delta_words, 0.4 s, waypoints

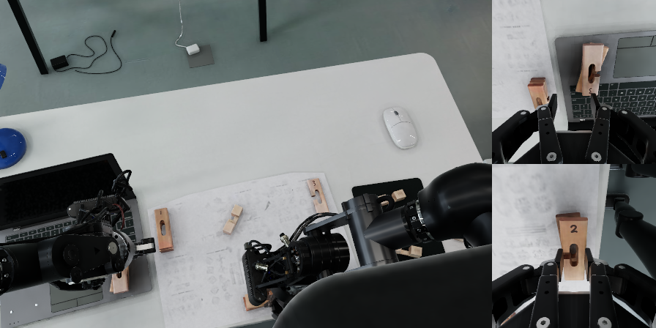R 45 923 164, -25 97 -4, 16 0 -99, 28. L -237 882 241, -5 97 25, -98 0 -19, 51. Camera 964, 0 90 44, 100 0 0

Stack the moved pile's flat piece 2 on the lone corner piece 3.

R right 41 up 23 away 79 cw 32 close 13 L left 24 down 8 near 24 ccw 1 open 1
